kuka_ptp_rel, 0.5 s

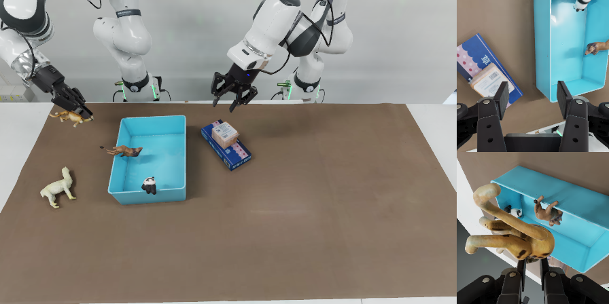R joints -30 -26 1 -146 54 110 24, 433 -438 242, 38 64 -66, -85 -4 -53, 18. L joints -20 -10 -22 -122 -26 133 -27, 433 -8 273, 13 -43 -89, 2 -90 44, 56. Camera 1044 -27 873, -59 4 -81, 3 100 3

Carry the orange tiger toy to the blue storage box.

R: PTP_REL {A1 -3.26, A2 7.13, A3 -4.53, A4 -1.60, A5 3.85, A6 0.35, A7 0.13}
R: GRIP(0.2)
L: GRIP(55.6)
